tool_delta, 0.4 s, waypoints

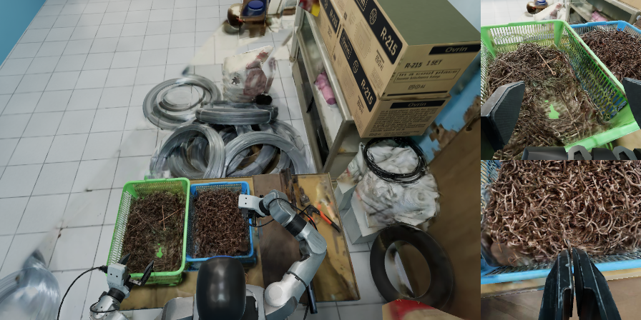R -6 956 411, -60 80 2, 7 2 100, 2. L -348 906 243, 31 28 91, 95 -6 -30, 82. Camera 1057, -2 82 57, 100 3 0

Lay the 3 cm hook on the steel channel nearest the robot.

R403413475520488466498 L500500500
